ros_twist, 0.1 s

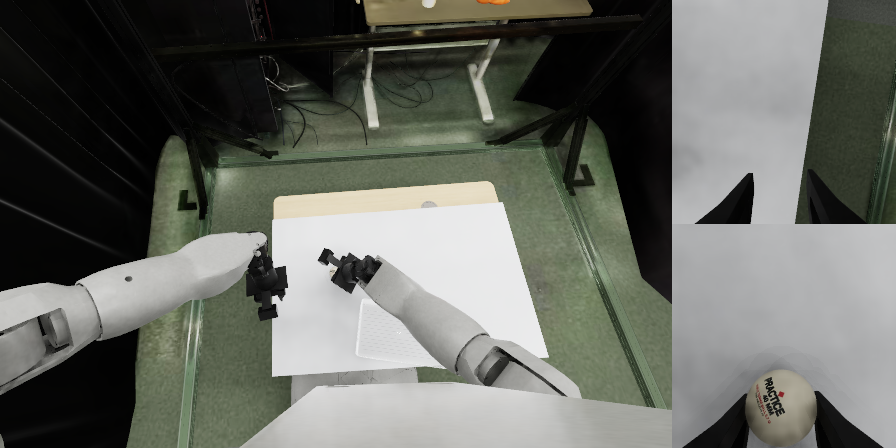R 429 56 27, 23 43 -87, 88 -48 -1, 39. L 333 227 146, -34 -7 -94, -18 98 0, 32. Base. Camera 159 56 1043, 40 0 -92, -3 -100 -1

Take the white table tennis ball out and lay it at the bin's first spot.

right_twist: {linear: {x: 0.004, y: 0.010, z: -0.022}, angular: {x: 0.00, y: 0.00, z: 0.00}}
right_gripper: {position: 0.038}
left_twist: {linear: {x: -0.011, y: -0.001, z: -0.006}, angular: {x: 0.00, y: 0.00, z: 0.00}}
left_gripper: {position: 0.033}
cmd_vel: {linear: {x: 0.000, y: 0.000}, angular: {z: 0.00}}
